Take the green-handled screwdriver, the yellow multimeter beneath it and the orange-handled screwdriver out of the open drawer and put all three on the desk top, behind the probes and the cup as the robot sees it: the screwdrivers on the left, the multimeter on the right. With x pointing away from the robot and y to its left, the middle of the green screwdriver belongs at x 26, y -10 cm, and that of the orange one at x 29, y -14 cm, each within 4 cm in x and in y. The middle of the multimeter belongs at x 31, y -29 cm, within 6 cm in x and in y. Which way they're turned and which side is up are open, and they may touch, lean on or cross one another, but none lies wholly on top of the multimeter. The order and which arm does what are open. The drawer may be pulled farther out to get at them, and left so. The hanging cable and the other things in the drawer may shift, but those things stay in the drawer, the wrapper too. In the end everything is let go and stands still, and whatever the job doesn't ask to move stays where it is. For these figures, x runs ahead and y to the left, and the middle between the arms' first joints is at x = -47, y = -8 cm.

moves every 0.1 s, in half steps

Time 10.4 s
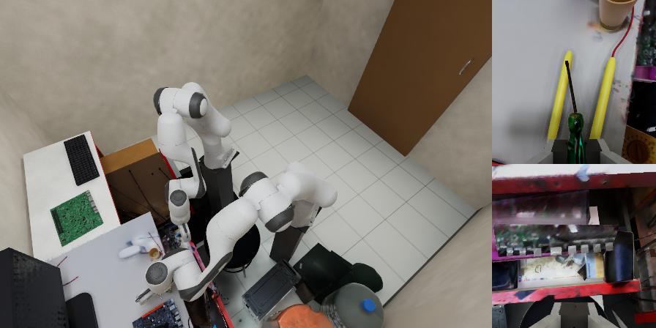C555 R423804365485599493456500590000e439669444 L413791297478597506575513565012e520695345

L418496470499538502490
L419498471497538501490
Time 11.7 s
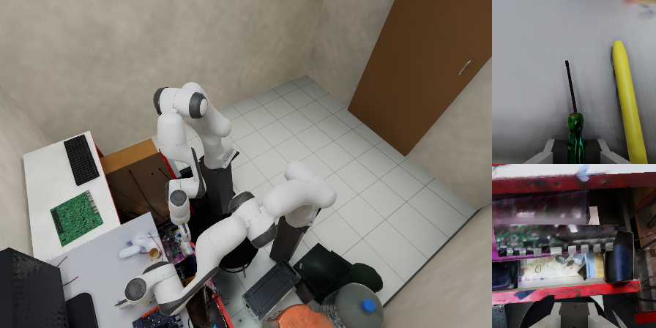C555 R423804365485599493456499590000e439669444 L398801291480597510588514545012e510721341

hold
L500502500500500500514
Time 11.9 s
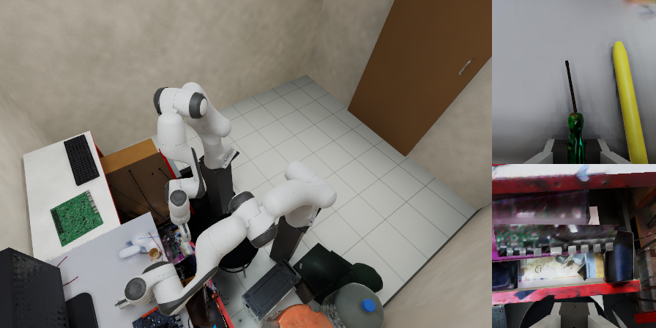C555 R423804365485599493456499590000e439669444 L398801291480597509588514545012e510721342

L500502500500500500514
L499500502502500501514
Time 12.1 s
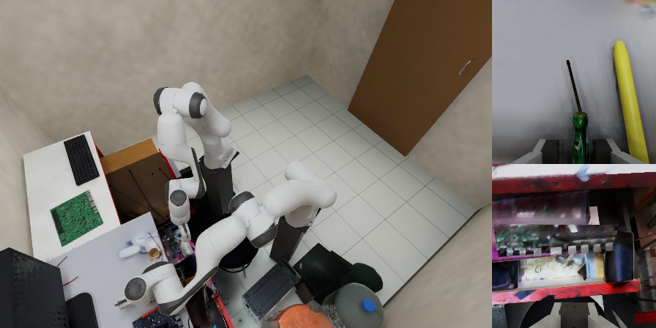C555 R423804365485599493456499590000e439669444 L397801291480597509588514545025e510721342

hold
hold
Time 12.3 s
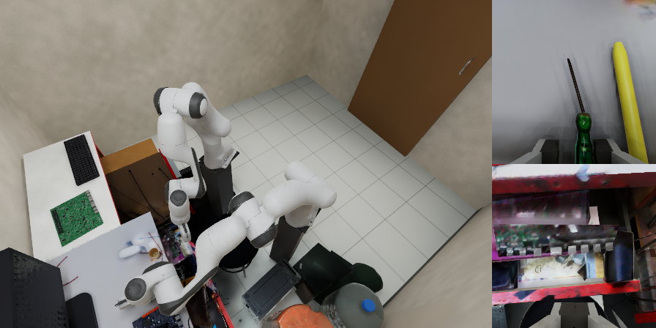C555 R423804365485599493456499590000e439669444 L397801291480597510588514545026e510721341

hold
hold
L503476502500498500500
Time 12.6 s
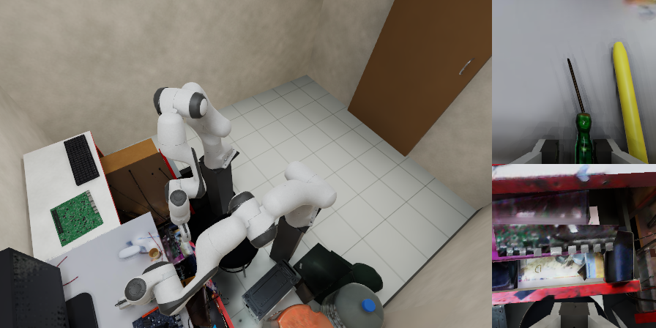C555 R423804365485599493456499590000e439669444 L397801291480597510588514545026e510720342

L505448503
L528432501497496498500
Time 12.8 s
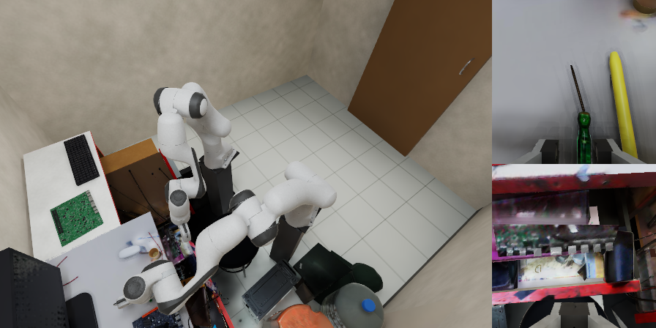C555 R423804365485599493456499590000e439669444 L398795291479597509588514546026e511716342

L549436500498496496500
L585476492498494496500
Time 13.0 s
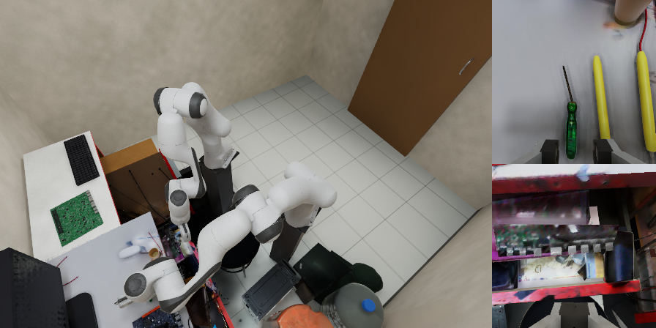C555 R423804365485599493456499590000e439669444 L404789291481598508587513547026e515707342

L605500488498494499500
L619514487497494501500
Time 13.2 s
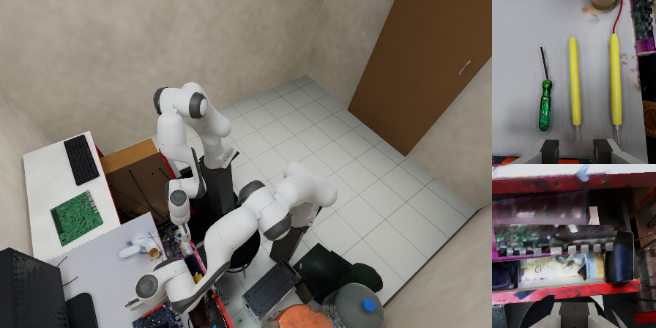C555 R423804365485599493456499590000e439669444 L415790289482598507586513549026e521698341

L620508490497496501500
R511502479498502499540 L617504491497496498500
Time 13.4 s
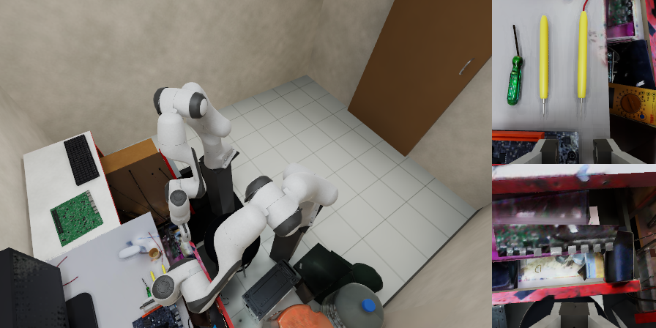C555 R423804365485599493457500590004e439669443 L428791287482598506585513550026e528690341

R521504459499502497540 L616506488497494498500
R537506429502504497540 L616510488498494499500
